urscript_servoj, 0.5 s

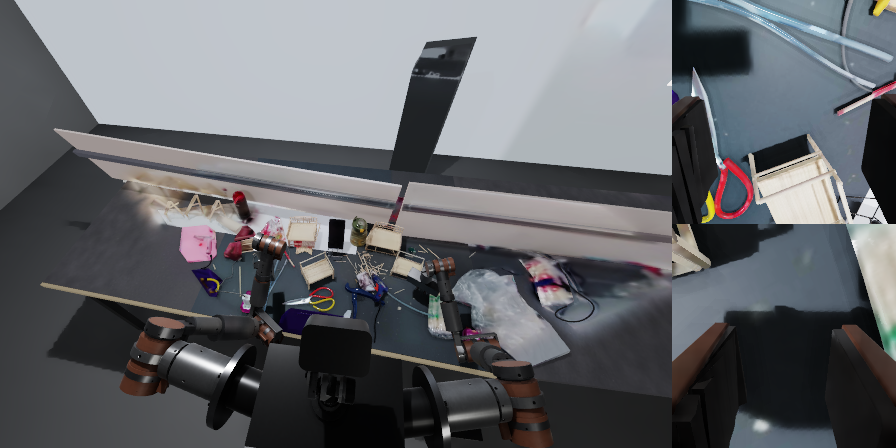R joints -70 75 88 -97 5 107 41, 511 -373 49, 20 -17 -96, -50 -87 5, 27. L joints -117 -112 106 -118 30 138 -118, 434 299 222, 20 6 -98, 94 27 21, 47. Camera -130 -2 1259, 63 4 -78, 11 -99 3
servoj([-1.2173, 1.3012, 1.5414, -1.6903, 0.0875, 1.8670, 0.7145]) # right
rq_move(160) # right
servoj([-2.0452, -1.9627, 1.8540, -2.0576, 0.5213, 2.4141, -2.0648]) # left
rq_move(90) # left

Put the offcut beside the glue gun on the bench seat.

servoj([-1.1397, 1.5257, 1.4471, -1.5138, -0.2294, 1.8255, 1.1552]) # right
rq_move(163) # right
rq_move(92) # left
